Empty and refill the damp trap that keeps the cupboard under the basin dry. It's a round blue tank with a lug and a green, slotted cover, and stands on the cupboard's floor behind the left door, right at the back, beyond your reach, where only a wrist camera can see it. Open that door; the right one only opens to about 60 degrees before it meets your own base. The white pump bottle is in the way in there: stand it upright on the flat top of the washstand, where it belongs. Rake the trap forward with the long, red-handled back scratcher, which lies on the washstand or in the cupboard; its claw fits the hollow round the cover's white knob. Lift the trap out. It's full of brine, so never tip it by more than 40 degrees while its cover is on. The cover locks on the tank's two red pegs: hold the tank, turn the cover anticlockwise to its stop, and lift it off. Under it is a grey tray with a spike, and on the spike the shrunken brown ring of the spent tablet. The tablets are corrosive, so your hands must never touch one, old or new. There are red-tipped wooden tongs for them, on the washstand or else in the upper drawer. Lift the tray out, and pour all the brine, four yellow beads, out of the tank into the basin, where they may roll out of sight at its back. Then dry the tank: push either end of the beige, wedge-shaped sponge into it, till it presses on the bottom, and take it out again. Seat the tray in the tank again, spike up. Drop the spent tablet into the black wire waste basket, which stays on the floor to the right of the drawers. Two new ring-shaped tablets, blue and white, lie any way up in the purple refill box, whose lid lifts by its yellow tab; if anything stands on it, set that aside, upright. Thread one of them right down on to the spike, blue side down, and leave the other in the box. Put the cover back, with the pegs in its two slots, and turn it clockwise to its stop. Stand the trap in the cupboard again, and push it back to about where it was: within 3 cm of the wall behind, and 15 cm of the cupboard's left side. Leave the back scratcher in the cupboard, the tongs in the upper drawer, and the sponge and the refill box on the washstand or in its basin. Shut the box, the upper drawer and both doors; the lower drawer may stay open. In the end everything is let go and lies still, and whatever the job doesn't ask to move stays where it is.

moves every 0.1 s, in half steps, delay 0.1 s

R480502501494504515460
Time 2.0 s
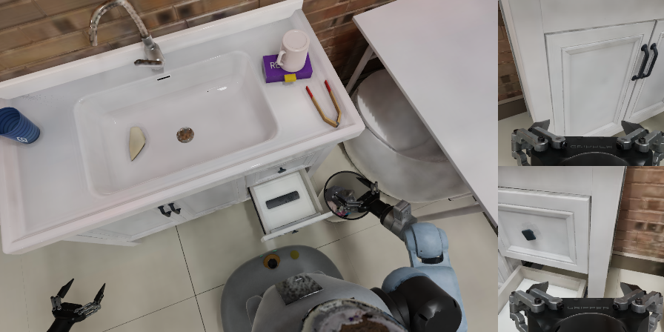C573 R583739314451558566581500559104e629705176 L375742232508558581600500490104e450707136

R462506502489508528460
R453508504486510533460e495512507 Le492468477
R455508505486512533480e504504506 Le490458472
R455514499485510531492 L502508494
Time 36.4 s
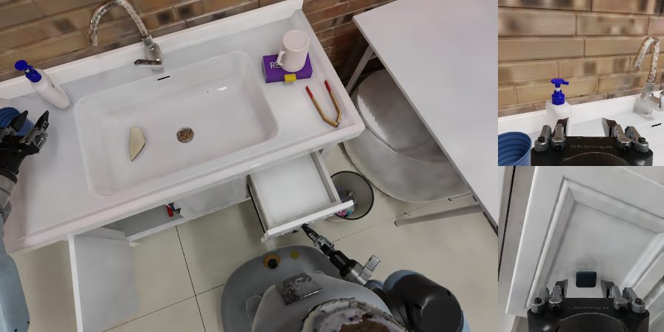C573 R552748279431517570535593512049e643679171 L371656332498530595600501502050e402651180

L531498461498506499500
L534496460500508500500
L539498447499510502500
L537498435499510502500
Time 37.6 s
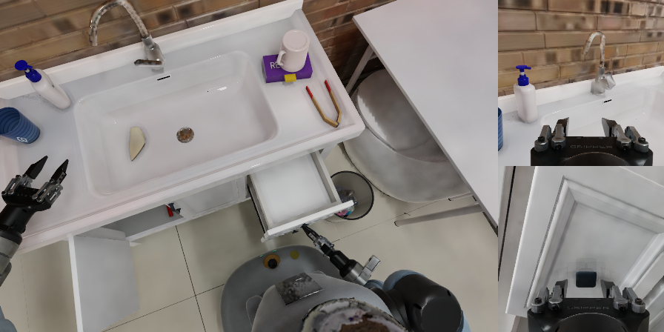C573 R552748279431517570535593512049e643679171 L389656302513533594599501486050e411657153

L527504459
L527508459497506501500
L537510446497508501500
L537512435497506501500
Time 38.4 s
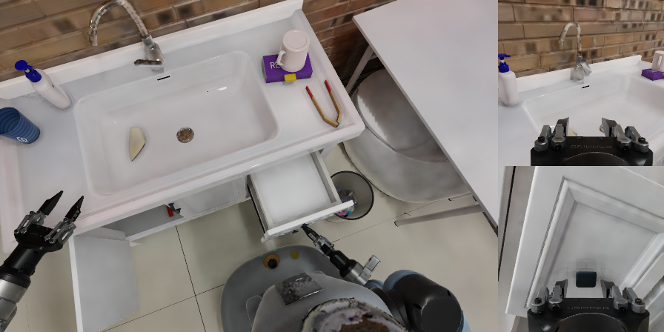C573 R552748279431517570535593512049e643679171 L401659282520536591598501479050e422661138

L526512459497506501500e531480465
L527512461497504501500e534472464
L533524446493504501500
L538520438495506502500
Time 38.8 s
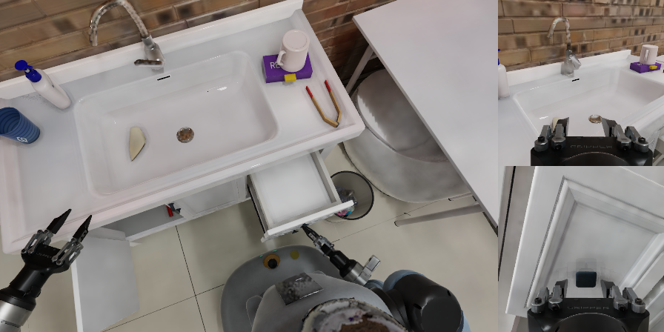C573 R552748279431517570535593512049e643679171 L406661272522538590597502475050e430659130

L527514461
L521528465496500500486e541472469
L524546458494500500486e553464461
L525558450492498499490
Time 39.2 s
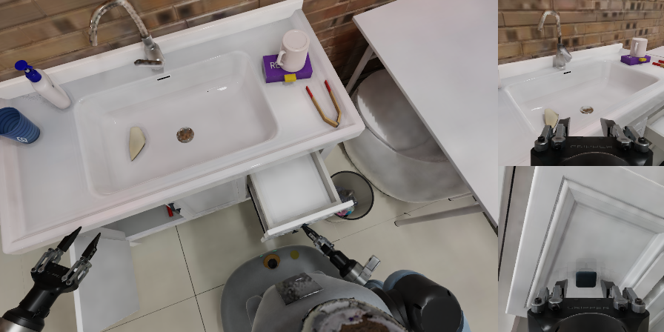C573 R552748279431517570535593512049e643679171 L411665263523540589596502474042e438657123

L521538470
L513546484496496500500
L507564488496492500500e531484482
L508578486494490498500e534484481
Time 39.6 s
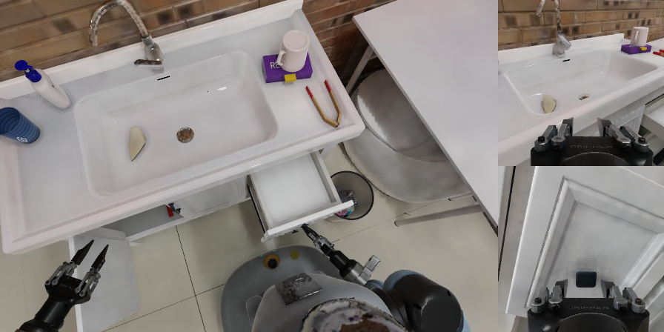C573 R552748279431517570535593512049e643679171 L413674257520543588597502477036e446654118

L508554490494496498500
L506552496496496498500
L499564497496490500500
L502578496494488498500
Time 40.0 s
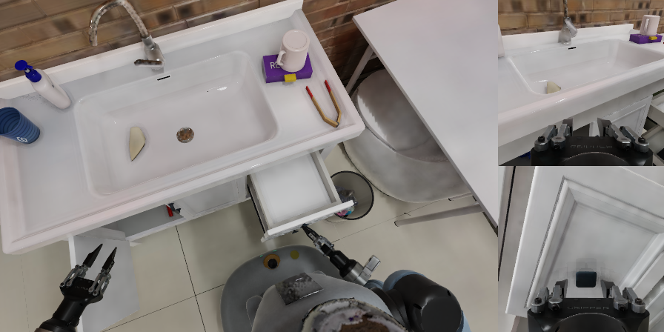C573 R552748279431517570535593512049e643679171 L413686256515545588598502482036e450653116

L505552498496494498500
L504554500496494498500
L498566499496490498500
L503578497496490498500
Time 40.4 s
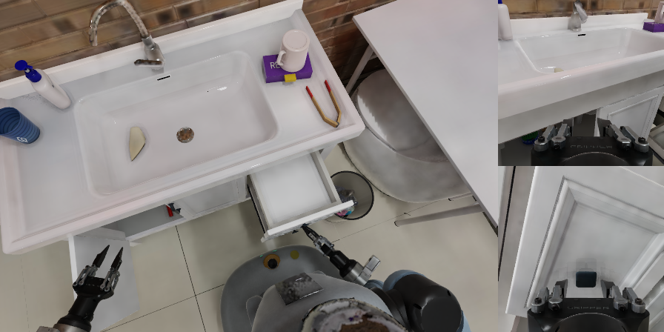C573 R552748279431517570535593512049e643679171 L412698256509547588599501489036e452653115

L505552498496494498500e505512498
L505550498496492498500e503516499
L497562501498490499500
L503576499497490497500
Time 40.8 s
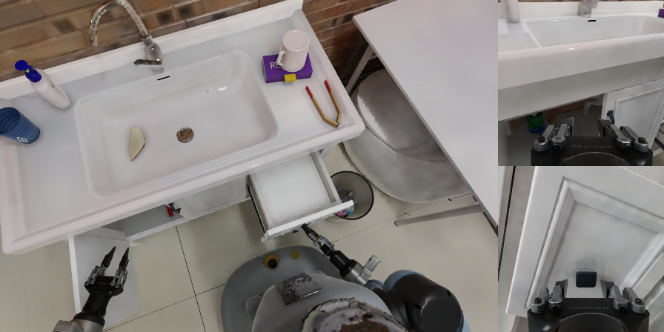C573 R552748279431517570535593512049e643679171 L411710255502549587600502496036e452654115

L503552499496494498500
L501550498496492498500
L497562501496490498500
L503576499494490498500
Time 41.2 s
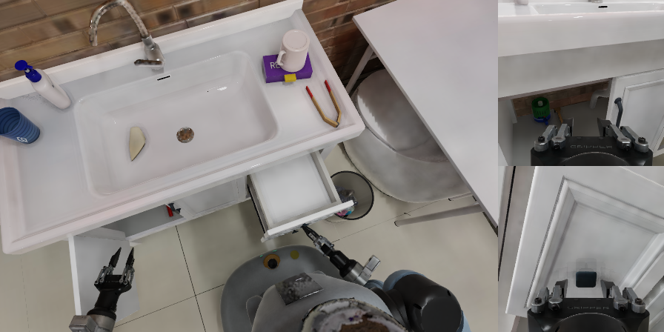C573 R552748279431517570535593512049e643679171 L410722255497551586600501503036e451655116

L503552499496494498500
L501552498498492499500e494520504
L494564498497488501500e489526506
L499576497496488498500
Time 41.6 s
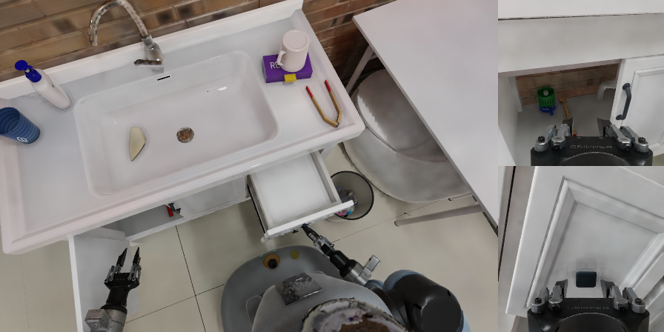C573 R552748279431517570535593512049e643679171 L409733255491552585599502510036e448658117

L503552499497494497500
L502552501496494498500
L496564505497490501500
L500576504496490498500
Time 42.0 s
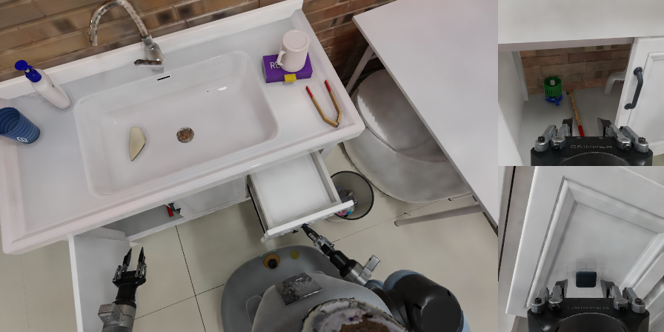C573 R552748279431517570535593512049e643679171 L409745256485554583599502517036e444661120

L501552503497494497500
L500550511498494499500e480530518
L497562518498492499500e472540527
L502572522498492499500
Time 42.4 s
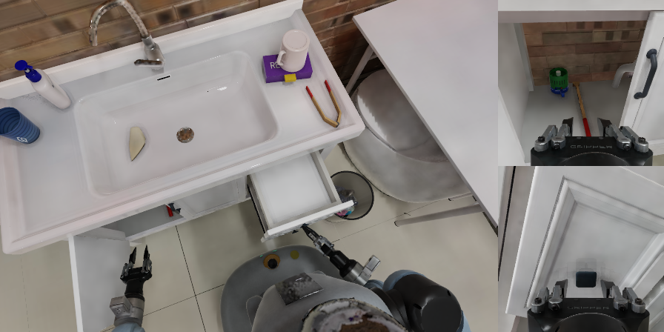C573 R552748279431517570535593512049e643679171 L408757257480555581597502522036e438666124

L500548515
L502548520498496499500
L500556532498494499500
L502564538501494498500
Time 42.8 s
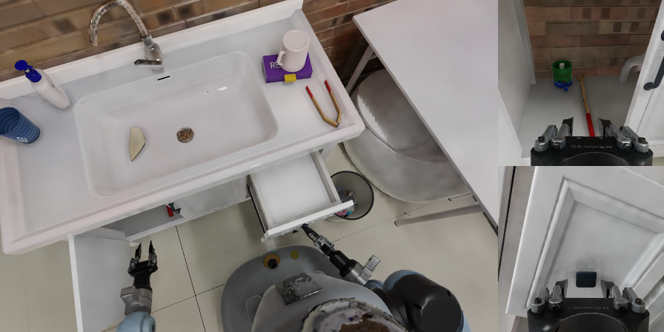C573 R552748279431517570535593512049e643679171 L408767262476556579596502527036e432673130

L503542525
L502542527500498500500
L499552539500496500500
L500562543500494500500e520588530
